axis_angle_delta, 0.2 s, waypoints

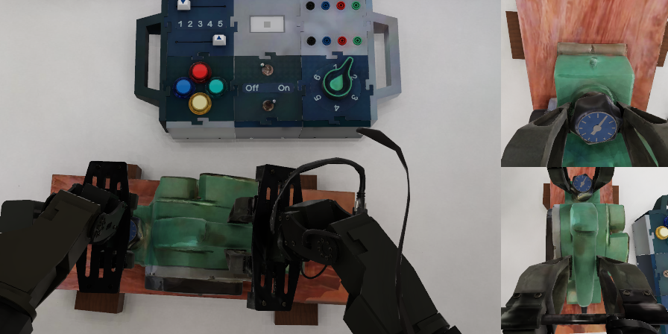R 336 3 207, 7 49 -87, 100 -10 2, 30. L 346 147 148, 0 0 -100, 100 -8 0, 39. Camera 295 -14 907, 17 -1 -98, -1 -100 0

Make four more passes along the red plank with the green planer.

right position: 0.4 4.5 1.8; rotation: 0.78 -0.61 0.10 3.2; gripper: 0.0
left position: 0.6 3.9 1.1; rotation: 0.02 -1.00 -0.02 1.8; gripper: 0.0
